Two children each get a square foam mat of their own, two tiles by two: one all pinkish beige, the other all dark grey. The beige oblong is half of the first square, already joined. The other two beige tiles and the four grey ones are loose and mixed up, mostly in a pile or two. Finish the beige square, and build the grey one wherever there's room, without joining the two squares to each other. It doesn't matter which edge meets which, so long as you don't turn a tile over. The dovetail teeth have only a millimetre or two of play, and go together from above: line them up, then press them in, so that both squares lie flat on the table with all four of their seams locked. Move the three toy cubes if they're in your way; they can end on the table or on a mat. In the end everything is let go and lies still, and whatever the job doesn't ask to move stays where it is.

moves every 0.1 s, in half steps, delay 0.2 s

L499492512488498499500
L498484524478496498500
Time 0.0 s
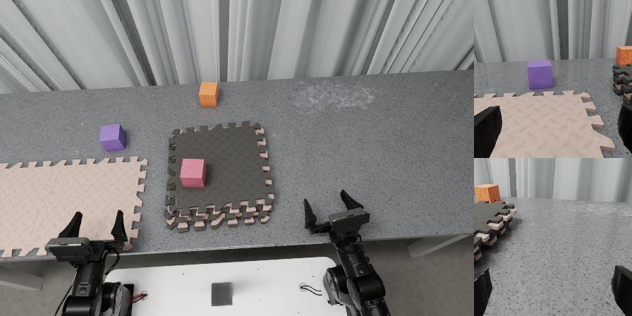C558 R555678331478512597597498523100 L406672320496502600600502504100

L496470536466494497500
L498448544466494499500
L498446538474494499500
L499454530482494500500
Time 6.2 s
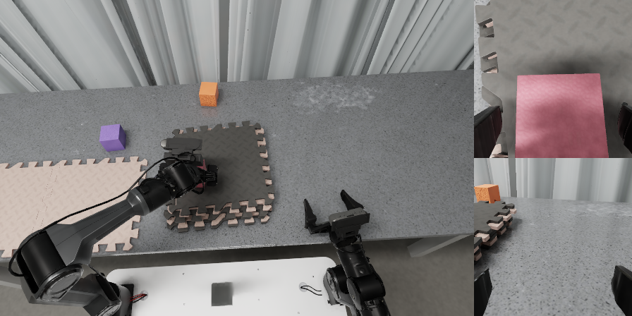C558 R555678331478512597597498523100 L464676350503583556600500494093

L498516502498498500483
L498516502498498500493
L498516500
L498514500
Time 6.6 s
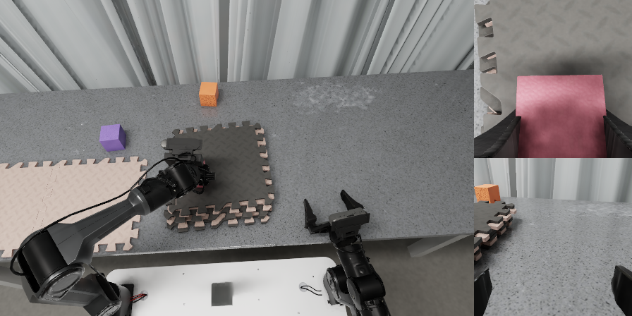C558 R555678331478512597597498523100 L464676350503582557600500495055

L498512500
L498502500496498502506
L498492498
L498476498
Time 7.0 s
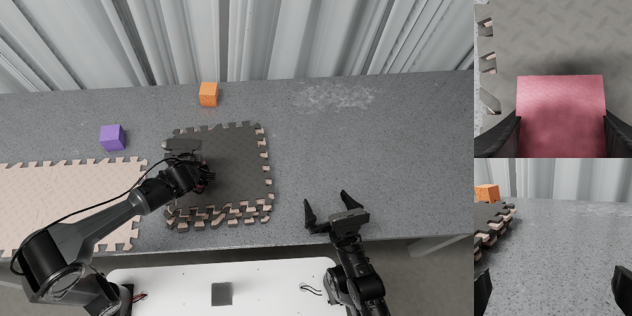C558 R555678331478512597597498523100 L464677351503582557600499495055

L498462498
L498464496
L500472496
L500480496
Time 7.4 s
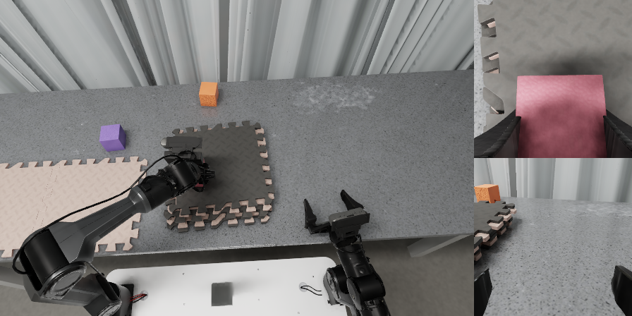C558 R555678331478512597597498523100 L464675351502583556600501496055

L502484498
L502482498
L502482498
L502486498
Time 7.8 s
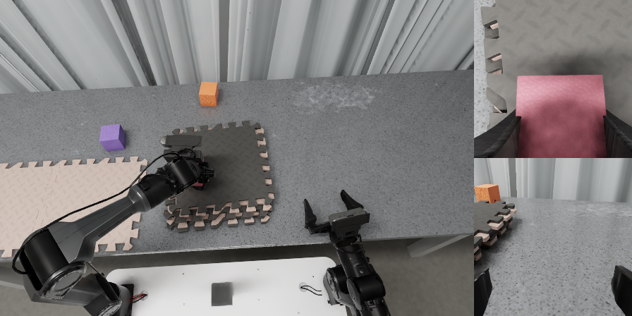C558 R555678331478512597597498523100 L464674351501583555600501496055

L500490498
L500492498
L500494498
L500496498
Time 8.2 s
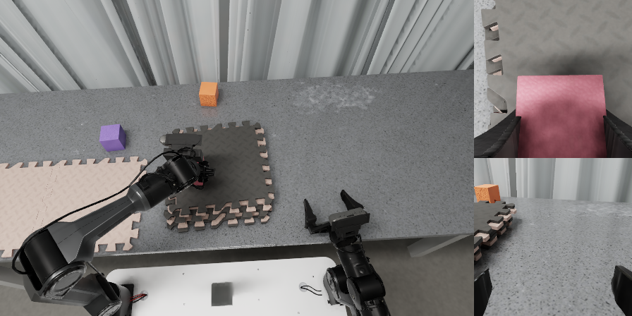C558 R555678331478512597597498523100 L464673351501584555600501496055

hold
hold
hold
L488498501
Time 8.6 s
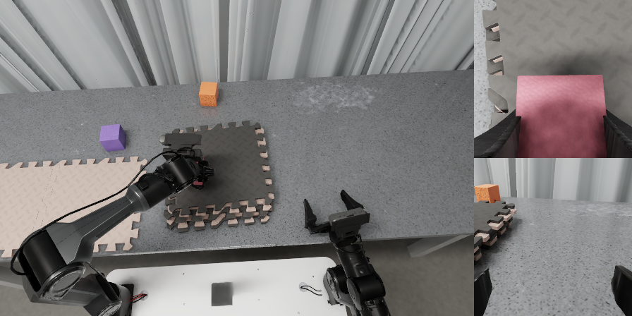C558 R555678331478512597597498523100 L464672350502583555600501496055

L476498504502498500500
L451496503500496500500
L433500503500492500500
L423502502500492500500
L421504502500492500500
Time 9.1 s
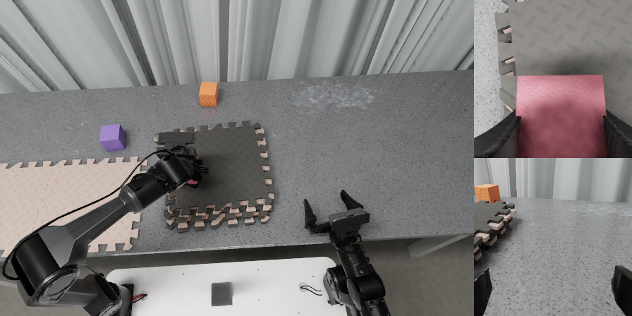C558 R555678331478512597597498523100 L457670351501583556600500499055

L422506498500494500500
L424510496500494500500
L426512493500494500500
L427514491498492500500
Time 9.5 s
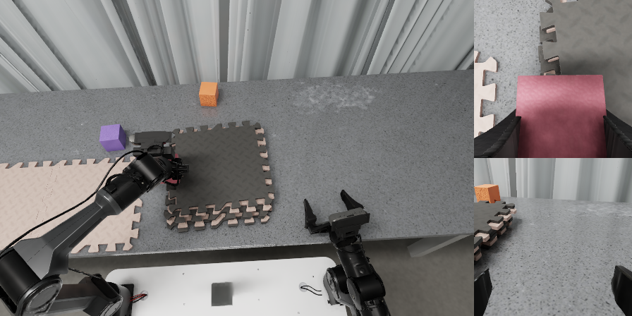C558 R555678331478512597597498523100 L445669350498583556600500504055

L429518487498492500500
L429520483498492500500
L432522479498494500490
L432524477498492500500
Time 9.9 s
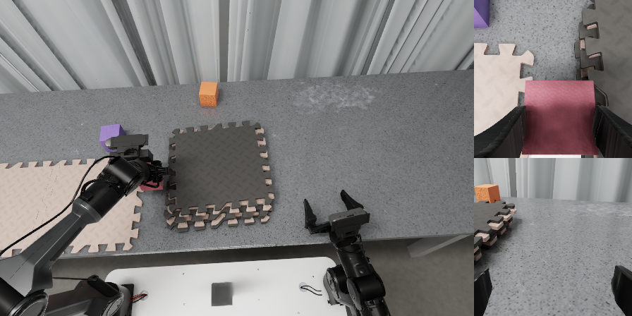C558 R555678331478512597597498523100 L430670347494583556599500510052

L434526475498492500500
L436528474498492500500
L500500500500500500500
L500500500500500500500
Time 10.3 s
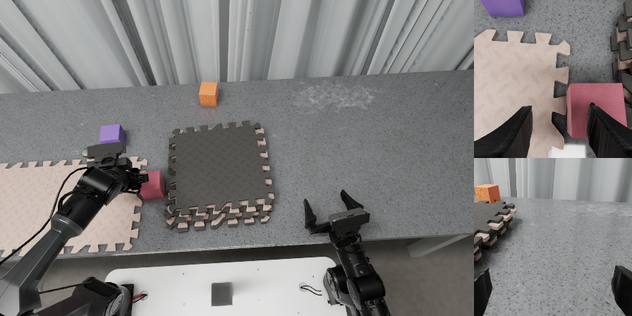C558 R555678331478512597597498523100 L419671342491583556599501515048

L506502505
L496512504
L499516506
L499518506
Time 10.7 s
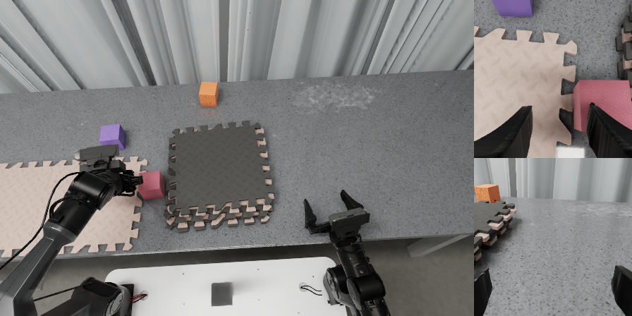C558 R555678331478512597597498523100 L418669341491582557599499516048

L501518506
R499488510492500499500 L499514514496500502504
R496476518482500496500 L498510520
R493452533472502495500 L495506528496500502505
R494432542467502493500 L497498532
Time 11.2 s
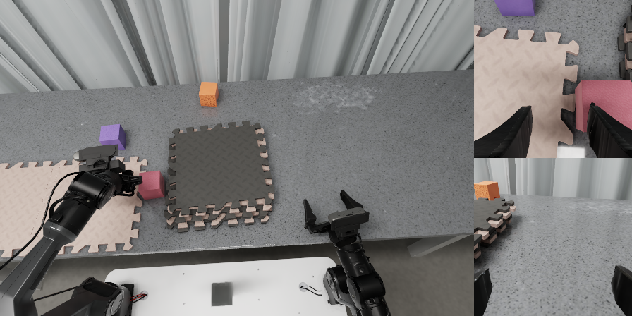C558 R554678332478516596597498523100 L417669341490582556599500516050

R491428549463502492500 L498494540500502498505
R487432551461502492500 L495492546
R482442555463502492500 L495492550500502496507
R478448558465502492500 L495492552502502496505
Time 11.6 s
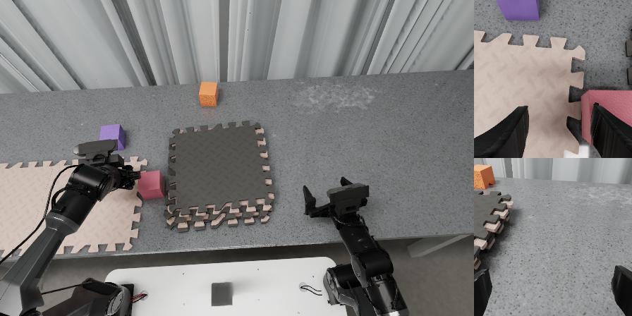C558 R553667339480538590598500522100 L415669345489583555599502517056

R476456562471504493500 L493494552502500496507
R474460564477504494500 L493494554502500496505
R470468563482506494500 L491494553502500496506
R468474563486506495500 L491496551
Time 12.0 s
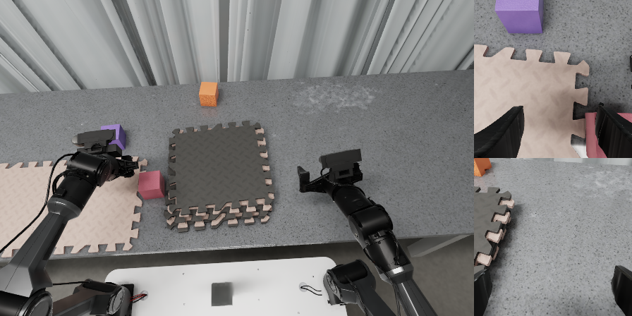C558 R549661348481554582598501522100 L413669351489584554599503517063

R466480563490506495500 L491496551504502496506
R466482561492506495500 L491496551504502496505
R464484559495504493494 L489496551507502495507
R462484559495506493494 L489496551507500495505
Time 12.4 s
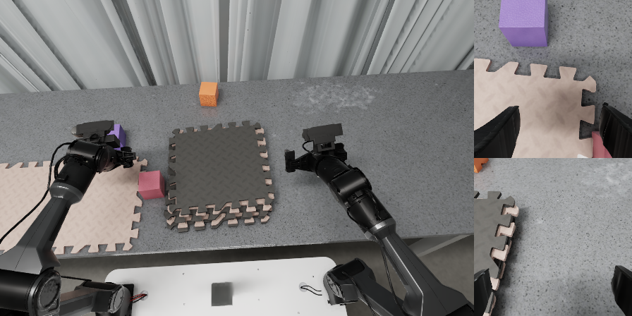C558 R541660359483563576598502520100 L410669358488584552598503517070

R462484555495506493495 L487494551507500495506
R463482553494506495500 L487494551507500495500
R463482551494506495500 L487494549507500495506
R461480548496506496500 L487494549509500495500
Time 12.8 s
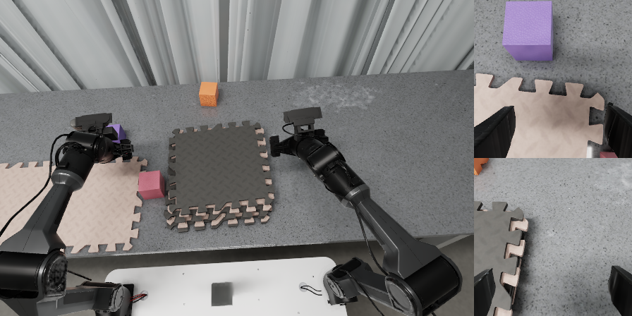C558 R532662370485568572598502518094 L406670364488585552598503517078

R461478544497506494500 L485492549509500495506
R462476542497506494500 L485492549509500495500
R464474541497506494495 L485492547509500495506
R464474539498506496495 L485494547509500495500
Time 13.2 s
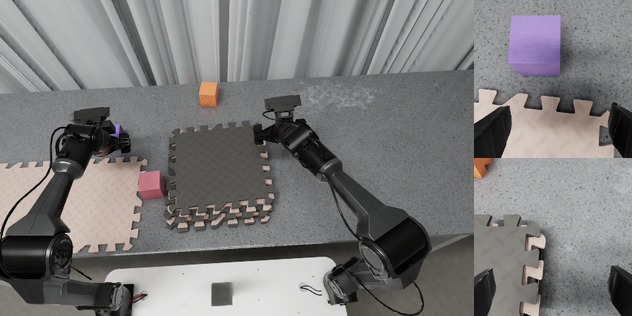C558 R522665380487573567599502516093 L403672370488585551598503517085

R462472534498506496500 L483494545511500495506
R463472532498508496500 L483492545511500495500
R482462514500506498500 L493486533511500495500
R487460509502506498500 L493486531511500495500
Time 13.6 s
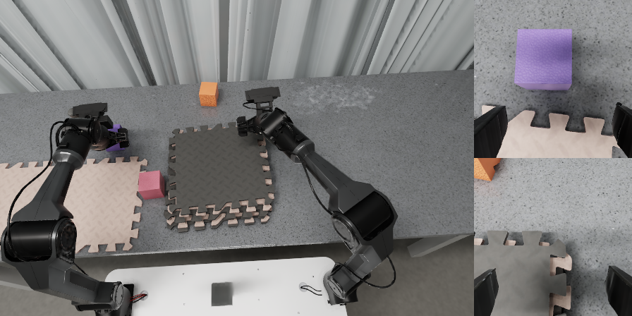C558 R509670389489577562599501516089 L398675377488586550598504517092

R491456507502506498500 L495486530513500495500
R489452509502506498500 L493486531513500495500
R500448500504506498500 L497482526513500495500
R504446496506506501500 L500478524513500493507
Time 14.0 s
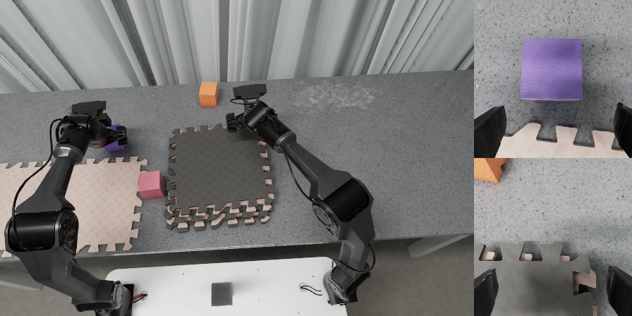C558 R504673393491580560599500515089 L396677379488586549598504517093

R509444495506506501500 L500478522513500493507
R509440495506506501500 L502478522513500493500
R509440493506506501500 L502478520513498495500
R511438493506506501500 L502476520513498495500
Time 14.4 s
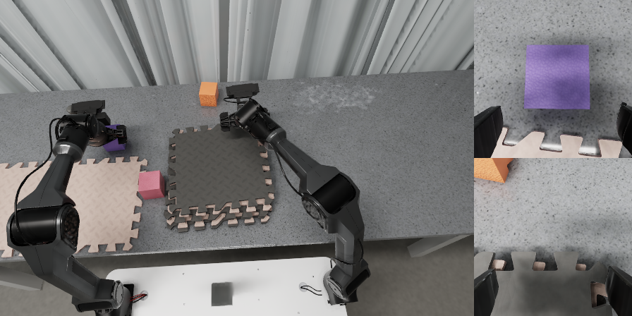C558 R499676396491581558599500514089 L394679382489587549599503517099

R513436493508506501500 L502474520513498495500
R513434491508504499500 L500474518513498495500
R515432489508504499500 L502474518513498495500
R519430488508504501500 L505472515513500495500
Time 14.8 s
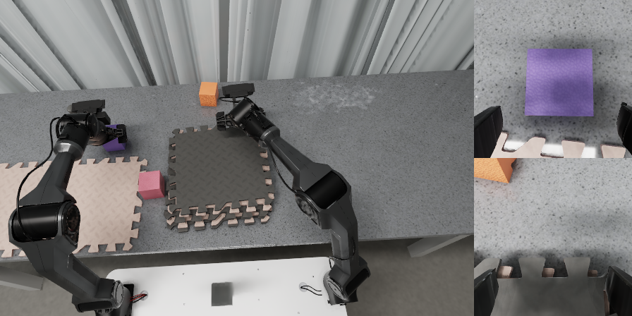C558 R497677397492582557599500514089 L394679383489587549599503517099

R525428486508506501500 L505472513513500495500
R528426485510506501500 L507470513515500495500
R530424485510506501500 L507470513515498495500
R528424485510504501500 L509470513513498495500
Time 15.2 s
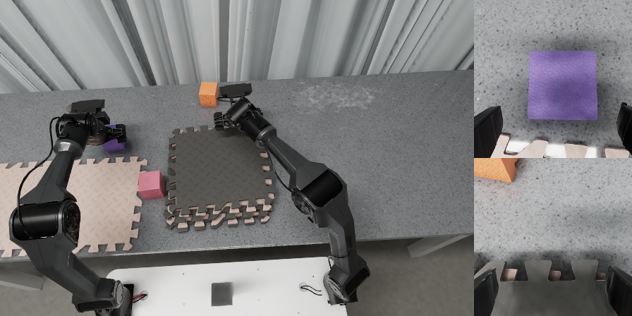C558 R495678397492582556599500514089 L393680383489587548599504516099

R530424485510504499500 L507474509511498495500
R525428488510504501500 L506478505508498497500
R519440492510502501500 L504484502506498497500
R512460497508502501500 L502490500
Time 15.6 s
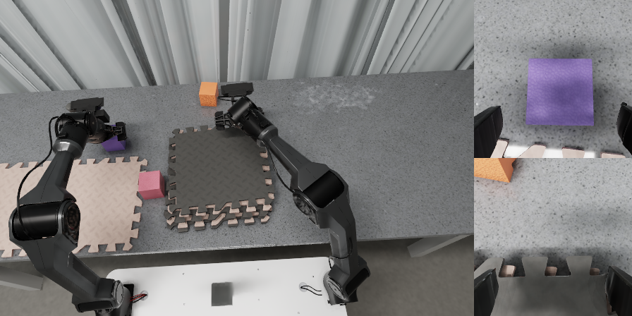C558 R497674396493582557599500512089 L394678385490585552599502517099

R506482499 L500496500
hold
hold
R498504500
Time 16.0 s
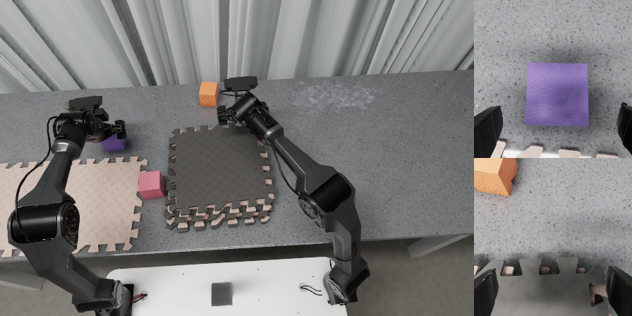C558 R499668396493580560599500512089 L394677385490584553598501518099

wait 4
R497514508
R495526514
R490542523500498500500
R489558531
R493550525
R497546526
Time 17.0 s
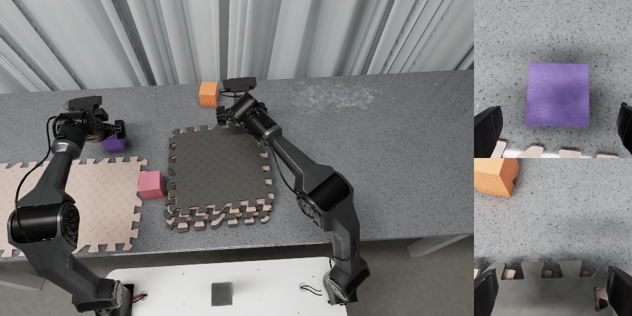C558 R497671397492579560599500512089 L394676385490584553598501518099

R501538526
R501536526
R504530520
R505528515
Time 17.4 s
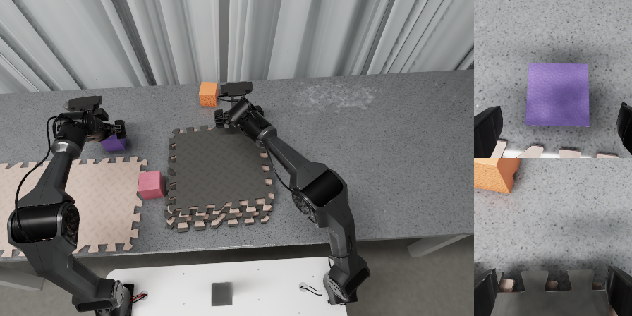C558 R496678400492580560599500513089 L394676385490584553598501518099

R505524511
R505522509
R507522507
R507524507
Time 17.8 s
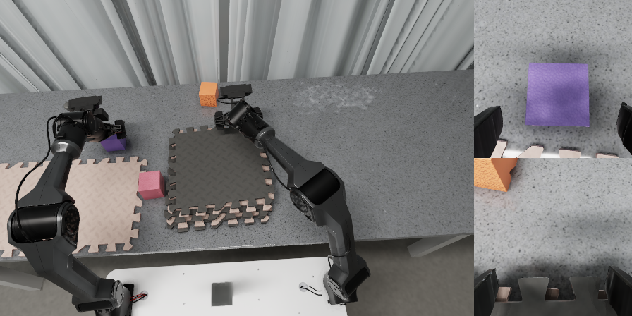C558 R495681401492580560599500513089 L394676385490584553598501518099

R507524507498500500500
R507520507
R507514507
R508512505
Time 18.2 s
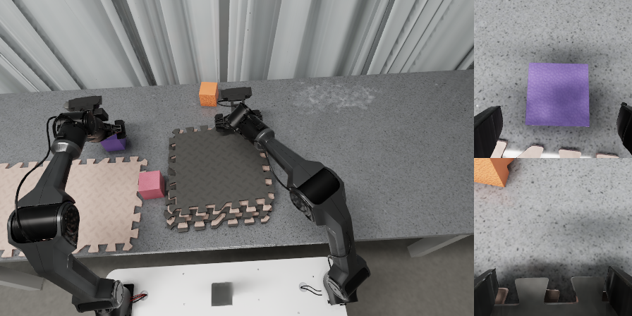C558 R495684402492580560599500513089 L394676385490584553598501518099

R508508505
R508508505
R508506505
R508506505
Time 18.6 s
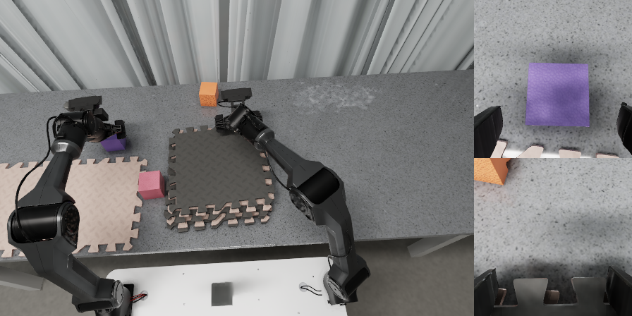C558 R496685402492580560599500513089 L394676385490584553598501518099

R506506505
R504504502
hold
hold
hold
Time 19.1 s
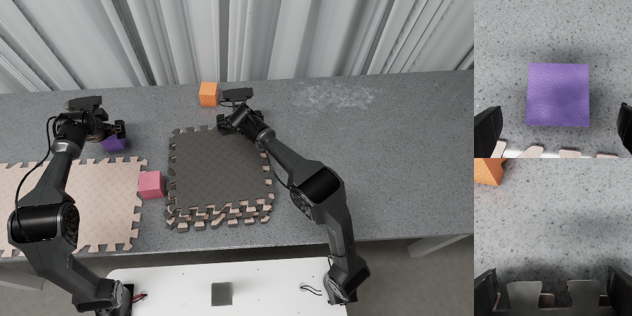C558 R497686402493580560599500512089 L394676385490584553598501518099

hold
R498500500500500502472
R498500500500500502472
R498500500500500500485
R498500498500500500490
